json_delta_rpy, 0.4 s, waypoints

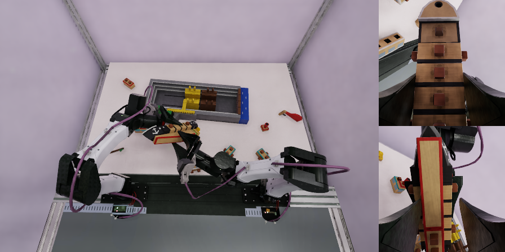R 156 71 234, 45 87 18, 46 -41 79, 54. L 225 81 182, 18 -83 -53, 49 -39 78, 63. Camera -168 6 935, 48 2 -88, 2 -100 -2

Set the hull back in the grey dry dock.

{"right": {"position": {"x": -8.5, "y": -26.4, "z": -18.7}, "rotation": {"roll": -2.4, "pitch": 0.7, "yaw": -0.9}, "grip": 0.61}, "left": {"position": {"x": 0.1, "y": -0.9, "z": 3.6}, "rotation": {"roll": -0.5, "pitch": -1.8, "yaw": -0.7}, "grip": 0.25}}
